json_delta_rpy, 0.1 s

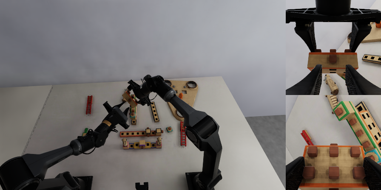R 408 14 237, 37 47 -80, -52 -61 -60, 77. L 325 61 259, 84 -49 -22, -51 -60 -61, 31. Camera -96 -35 887, 62 0 -79, -3 -100 -3

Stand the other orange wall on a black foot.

{"right": {"rotation": {"roll": -0.2, "pitch": -0.2, "yaw": 0.0}, "grip": 0.36}, "left": {"position": {"x": 2.5, "y": -1.1, "z": -0.6}, "grip": 0.30}}
